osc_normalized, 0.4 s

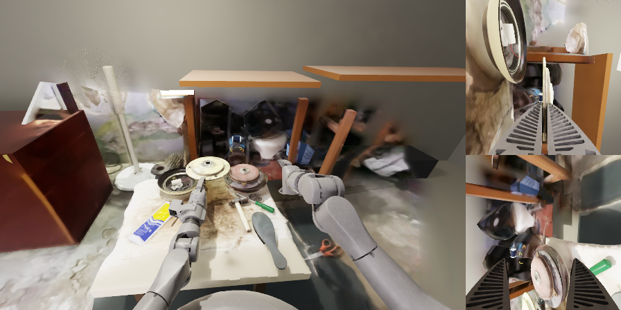R 692 -190 186, 86 5 -51, -50 -4 -86, 119. L 721 150 137, 100 -4 1, -1 0 100, 5. Base. Camera 37 26 665, 87 -1 -50, 0 -100 1

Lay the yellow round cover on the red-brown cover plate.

[0.000, 0.000, 0.000, 0.000, 0.000, 0.000, -1.00, 0.037, -0.300, -0.003, 0.000, 0.004, -0.144, 1.00, 0.000, 0.000, 0.000]
